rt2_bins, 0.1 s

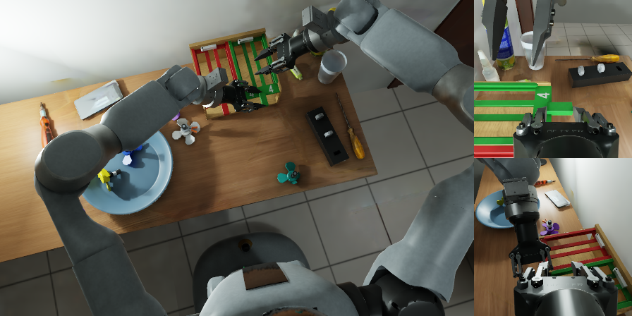R 607 -112 238, 12 70 -71, 99 -17 0, 40. L 556 -122 119, 3 -76 -65, -100 -4 1, 44. Camera 160 34 1109, 22 -4 -97, -19 -98 0

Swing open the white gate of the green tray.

0 128 128 128 128 128 128 154 129 128 129 128 127 128 255
